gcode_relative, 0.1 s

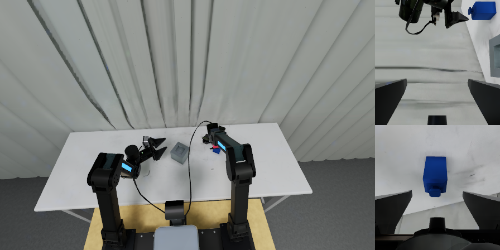R 473 -250 109, 41 -25 -88, 49 87 -2, 84. L 425 63 212, 54 -84 -2, -1 2 -100, 84. Camera -97 -37 1002, 64 -3 -77, -5 -100 0

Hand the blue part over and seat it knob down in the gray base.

T2 G91 G1 X0.1 Y-0.3 Z0.1
